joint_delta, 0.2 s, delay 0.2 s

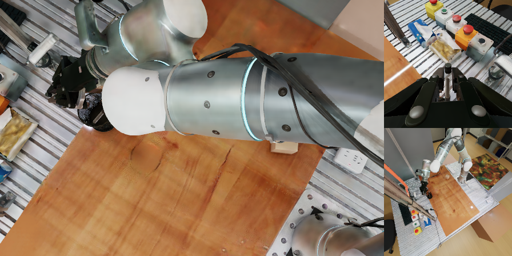R joints -29 -36 40 99 34 71 -77, 741 68 213, 52 53 -67, 71 -70 0, 10. Camera 350 87 1069, 10 -15 -98, -84 -55 0

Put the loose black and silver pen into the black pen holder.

R487476508511511518467490
